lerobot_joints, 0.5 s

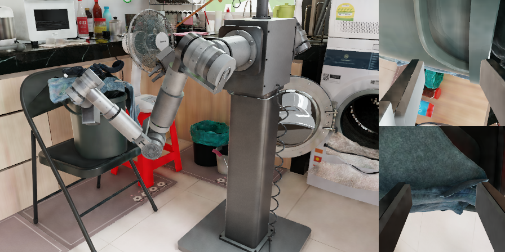R joints 146 -97 -98 -81 40 93 33, 567 -5 725, 41 69 -59, 13 -68 -72, 38. L joints -115 -90 53 -122 -62 118 -48, 484 405 681, 55 -73 -41, 28 -30 91, 33. Camera -548 1217 1064, 55 -76 -34, -81 -59 0
{"right_j1.pos": 145.7, "right_j2.pos": -96.8, "right_j3.pos": -97.9, "right_j4.pos": -81.2, "right_j5.pos": 39.8, "right_j6.pos": 92.7, "right_j7.pos": 33.1, "right_grip.pos": 48, "left_j1.pos": -114.8, "left_j2.pos": -89.9, "left_j3.pos": 53.4, "left_j4.pos": -122.0, "left_j5.pos": -61.7, "left_j6.pos": 117.9, "left_j7.pos": -48.2, "left_grip.pos": 42}

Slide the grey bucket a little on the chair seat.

{"right_j1.pos": 145.7, "right_j2.pos": -97.4, "right_j3.pos": -99.6, "right_j4.pos": -79.0, "right_j5.pos": 40.3, "right_j6.pos": 87.6, "right_j7.pos": 36.1, "right_grip.pos": 47, "left_j1.pos": -116.0, "left_j2.pos": -92.2, "left_j3.pos": 50.4, "left_j4.pos": -122.3, "left_j5.pos": -61.1, "left_j6.pos": 118.4, "left_j7.pos": -48.4, "left_grip.pos": 41}
